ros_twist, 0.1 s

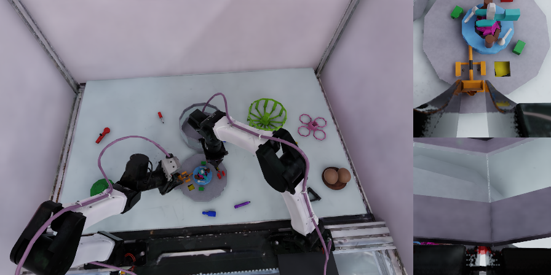R 296 -42 33, 6 1 -100, 21 -98 1, 0. L 240 94 53, 34 -80 -49, -92 -39 -1, 25. Camera -91 5 923, 49 -2 -87, -7 -100 -1

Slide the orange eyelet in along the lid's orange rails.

right_twist: {linear: {x: 0.000, y: 0.000, z: 0.000}, angular: {x: 0.00, y: -0.02, z: 0.00}}
right_gripper: {position: 0.000}
left_twist: {linear: {x: 0.004, y: 0.002, z: 0.000}, angular: {x: 0.00, y: 0.00, z: 0.00}}
left_gripper: {position: 0.014}
